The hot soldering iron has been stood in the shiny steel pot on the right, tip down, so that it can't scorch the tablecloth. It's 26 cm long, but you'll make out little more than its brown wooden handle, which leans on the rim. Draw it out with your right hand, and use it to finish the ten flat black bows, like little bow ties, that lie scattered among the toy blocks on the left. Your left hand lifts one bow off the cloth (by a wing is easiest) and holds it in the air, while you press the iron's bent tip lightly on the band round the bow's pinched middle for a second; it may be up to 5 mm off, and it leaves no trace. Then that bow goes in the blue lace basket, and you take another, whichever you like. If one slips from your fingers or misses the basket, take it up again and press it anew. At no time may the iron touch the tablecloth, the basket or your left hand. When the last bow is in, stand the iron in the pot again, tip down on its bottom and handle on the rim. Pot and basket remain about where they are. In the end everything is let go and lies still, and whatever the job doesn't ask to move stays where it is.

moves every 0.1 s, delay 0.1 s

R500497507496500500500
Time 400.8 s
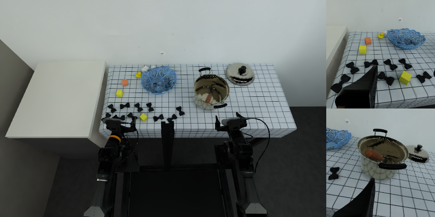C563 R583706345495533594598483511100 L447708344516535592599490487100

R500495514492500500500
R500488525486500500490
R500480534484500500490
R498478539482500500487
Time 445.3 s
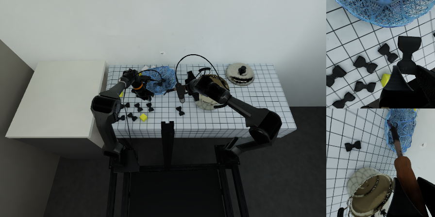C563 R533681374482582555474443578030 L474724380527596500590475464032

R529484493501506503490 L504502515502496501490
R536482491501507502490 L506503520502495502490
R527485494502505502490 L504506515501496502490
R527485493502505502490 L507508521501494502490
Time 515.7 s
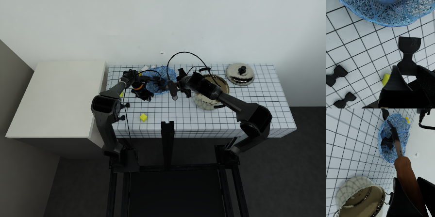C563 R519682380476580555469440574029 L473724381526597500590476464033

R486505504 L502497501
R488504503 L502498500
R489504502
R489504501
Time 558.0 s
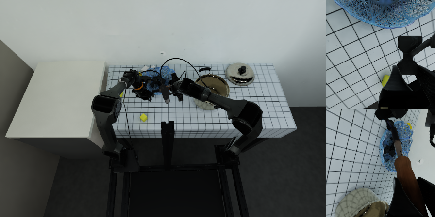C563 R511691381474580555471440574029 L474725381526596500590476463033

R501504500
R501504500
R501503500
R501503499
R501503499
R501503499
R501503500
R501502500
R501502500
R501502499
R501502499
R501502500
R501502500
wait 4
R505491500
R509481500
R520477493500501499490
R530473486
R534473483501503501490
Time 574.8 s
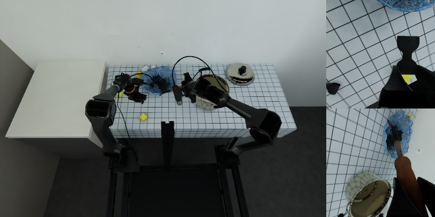C563 R524681375476580555472440575029 L464725379524597504590480461033

R487499518 L523495504497498497490
R487502512 L517496502498499497490
R486505508 L514496501498499498490
R485506507 L514496502
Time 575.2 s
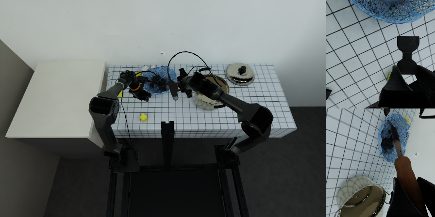C563 R519681380475580554469440574029 L470724381525597502590477462033

R486505506 L513496501
R488503504 L510497500
R490502503 L507497500
R491503502 L505498499
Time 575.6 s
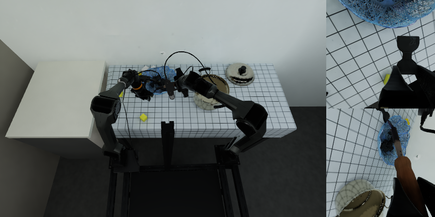C563 R516683381476581554470441575029 L472724381525597502590477463033

R491503502 L504498499
R490503502 L504498499
R492502502 L504498499
R495500501 L503498499
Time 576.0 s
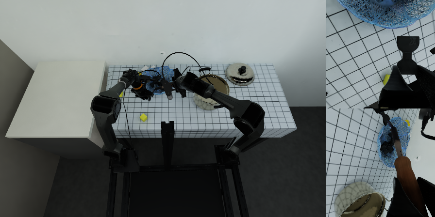C563 R513685382476581554470441575029 L473724381526597501590477463033

R497499501 L502499499
R498498501
R498498501
R498499501
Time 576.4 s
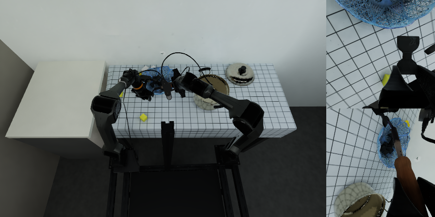C563 R513685382476581554470441575029 L473724381526597501590476463033

hold
hold
hold
hold
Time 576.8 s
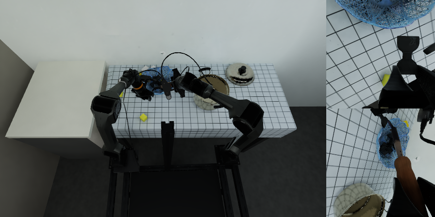C563 R513685382475580554470440575029 L474724381526597501590476463033

hold
R497506498
R494510496
R493513495
R496515495
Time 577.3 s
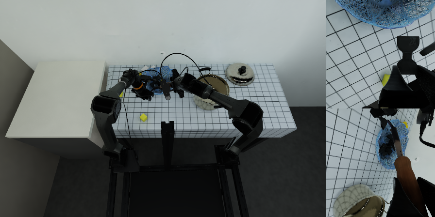C563 R511686382475580555471439574029 L474724381526597501590476463033

R499515496
R501513497
R502509498
R502509498
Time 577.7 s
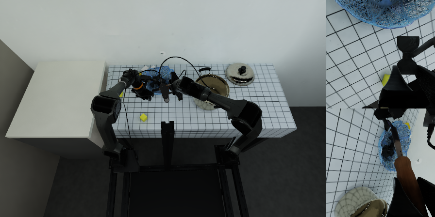C563 R510689381475580555471440574029 L474724381526597501590476463033

R502510497
R503511497
R503509497
R502506498
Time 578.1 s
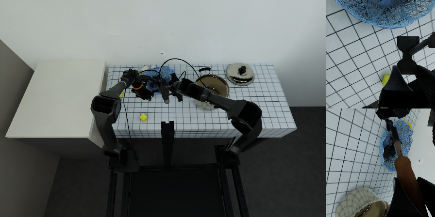C563 R510691380474579555471439574029 L474724381526597501590476463033

R503505498
R503504498
R503505498
R503504498
R503504498
R503504498
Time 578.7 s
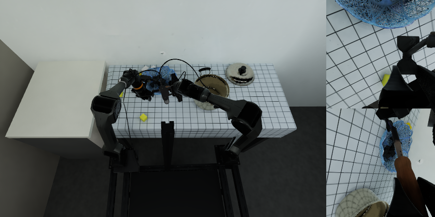C563 R510692380474579555471439574029 L474724381526597501590476463033

R503503498
R503503499
R503502499
R502502499
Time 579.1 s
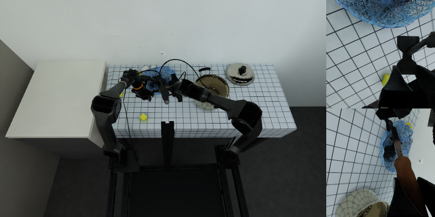C563 R510692380474579555471439574029 L474724381526597500590476463033

R502502499
R502502499
R502501499
R502501499
R502501500
R501501500
R501501500
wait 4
R504492502
R507483503
R519479498
R531475494
R530478494500502502490
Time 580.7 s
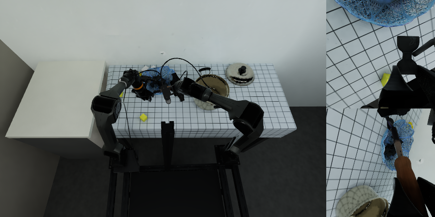C563 R516689378477582553467442575029 L474723380526597500590476463033

R527481488501504504490
R524483481502505505490
R522486480502506506490
R522487480503507505490 L502501510501496500490
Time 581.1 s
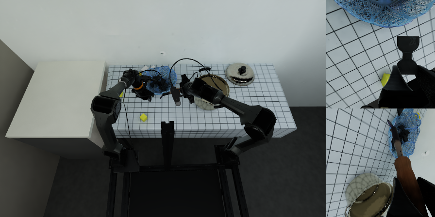C563 R527687372481583552468445577029 L474723380526596500590476463033

R521487479503506505490 L504502519502493500490
R515487483503505506490 L507503532504488501490
R510487489503505506490 L508505540505485502490
R503488495503504506490 L507505534504487503490
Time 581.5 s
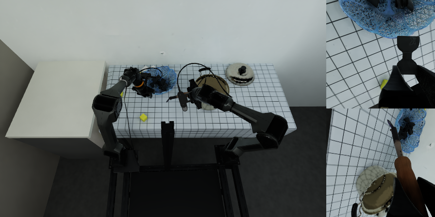C563 R535686365484583553471445578029 L475723389526596508593477472033

R499489499503503506490 L508505535504486503490
R496489502503502506490 L509505537504485503490
R495489503503501506490 L508505534504487502490
R495489504504501506490 L508508534505486502490
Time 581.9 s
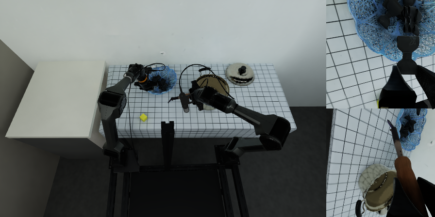C563 R536686364484583553472445578029 L477724400521596515597481485033

R495489504504501506490 L509510536506484503490
R494489504503501506490 L510515537506483503490
R494490504503501505490 L508518533505486503490
R494492503503501504490 L507519526504489502490
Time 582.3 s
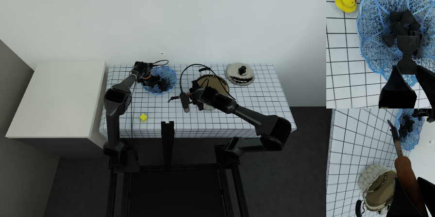C563 R536685365483582554474443578029 L480728412514596526599484503033

R496493503502501503490 L505514517502493501490
R497496502 L504513513502495501490
R498498501 L504513510502496501490
L504513509502496501490
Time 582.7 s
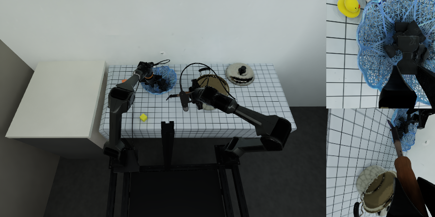C563 R534684365481581556476441577029 L481732417511595529598485510033

L504513508501497501490
L503509506
L503509504
L503509503
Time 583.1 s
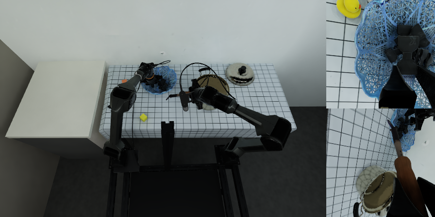C563 R534684365481581556476441577029 L481735419510595530598485513033

L503511504
L503511504
L503508503501500501519
L502505502501500501519
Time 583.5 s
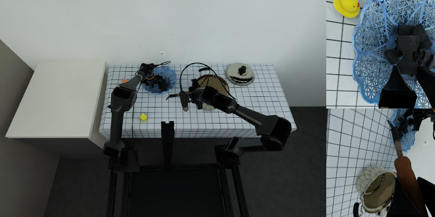C563 R534683365481581556476441577029 L481737420510595530598485513033

L502503501501500501516
L502503500
L503504499
L502504499
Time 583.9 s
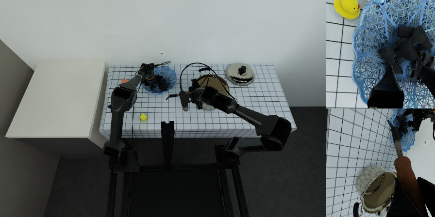C563 R534683365481581556476441577029 L481737420510595531598485514050

L502504499
L501503499
L500502499
hold
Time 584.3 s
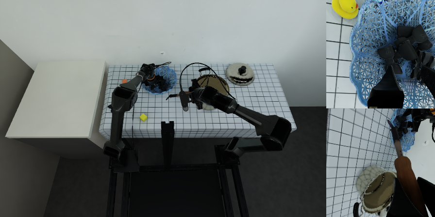C563 R534683365481581556476441577029 L482738420509595531598486513050

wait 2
L495489496499498501500
L490478493498496501500
L476465483497492502500
L464456475497489502500
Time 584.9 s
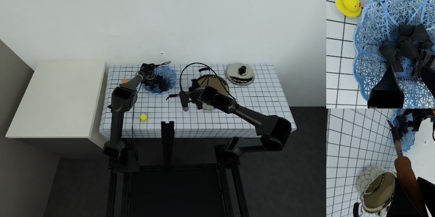C563 R534683365481581556476441577029 L480734418507595529598487516050

L457465472497489502500
L454480472497489503500
L455492472497490503500
L467497479497493502500
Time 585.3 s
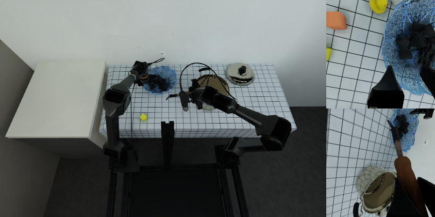C563 R534683365481581556476441577029 L469726410502596528596490526050

L469498481498493501500
L467498481500493501500
L462499478500492501500
L469498484500494501500
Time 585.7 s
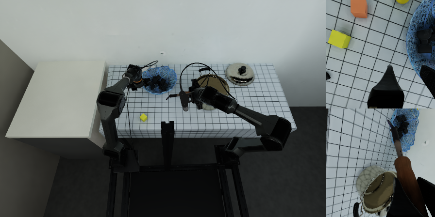C563 R534683365481581556476441577029 L460726403498597524594493533050

L469500484500494501500
L467502482500493501500
L463504477499492501500
L470503483500494501500
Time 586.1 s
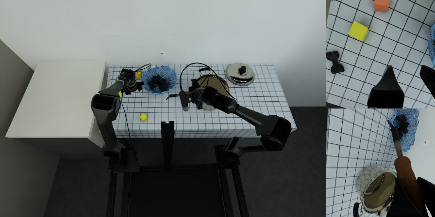C563 R534683365481581556476441577029 L448728395495597522591495540050

L471504483500494501500
L469506482500494501500
L464508478499493502500
L470505483499494501500
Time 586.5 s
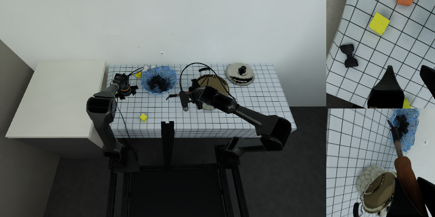C563 R534683365481581556476441577029 L440730390493598521589497546050

L470505483499494502500
L469506481500494502500
L465508478500493502500
L471506482500495501500
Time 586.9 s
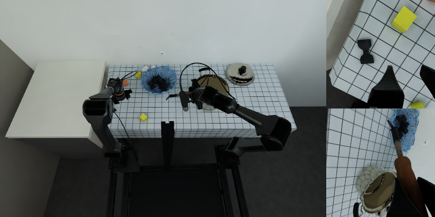C563 R534683365481581556476441577029 L430734382489598518585500553050

L475505485500495501500
L478504487500496501500
L479504488500497501500
L482503489500497501500
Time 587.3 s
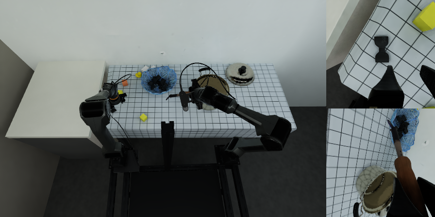C563 R534683365481581556476441577029 L424736378488598516582501557050

L485501491
L488500493
L489500494500499501500
L490500494
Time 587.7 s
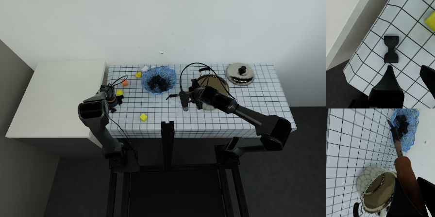C563 R534683365481581556476441577029 L419737375487598516581501559050

L490500494500498501500
L490500494
L490500494
L493499496
